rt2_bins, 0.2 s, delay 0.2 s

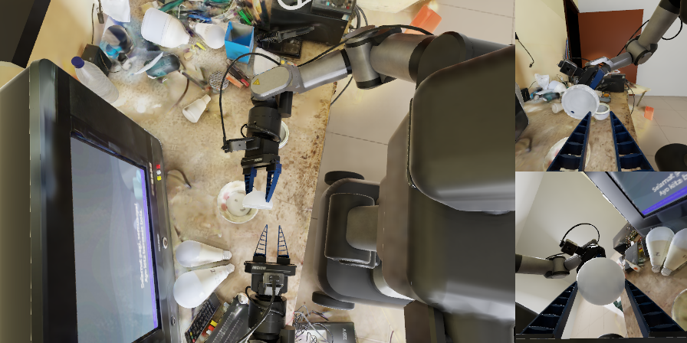R 313 -3 233, -5 100 -4, 62 0 -78, 69. L 267 71 238, 9 -99 9, -100 -9 0, 27. Camera 298 119 1049, 3 -23 -97, -99 -15 0

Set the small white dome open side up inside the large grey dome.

0 127 128 128 130 128 128 114 128 128 128 128 128 128 189
